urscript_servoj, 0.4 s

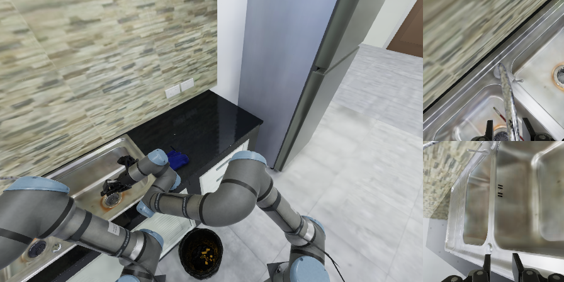R joints -28 -134 -78 -3 127 54, 374 468 121, -23 86 -45, 33 -36 -87, 26. L joints -14 -118 -49 -99 71 79, 384 933 272, 34 -2 -94, -6 -100 0, 34. Camera -53 5 872, 68 -3 -73, -8 -100 -3
servoj([-0.4863, -2.3321, -1.3682, -0.0441, 2.2229, 0.9405]) # right
rq_move(178) # right
servoj([-0.2401, -2.0662, -0.8569, -1.7222, 1.2341, 1.3704]) # left
rq_move(155) # left

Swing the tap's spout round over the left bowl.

halt
